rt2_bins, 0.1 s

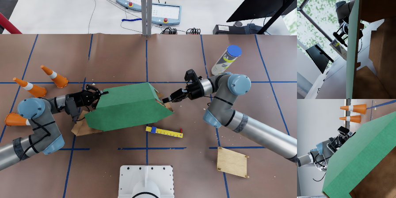R 409 -96 185, -28 95 -13, 5 -12 -99, 1. L 470 198 137, 32 -93 -18, -71 -11 -69, 4. Camera 188 -8 796, 35 -1 -94, -2 -100 1

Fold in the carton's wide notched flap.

0 126 134 126 128 128 128 254 128 128 128 128 128 128 255
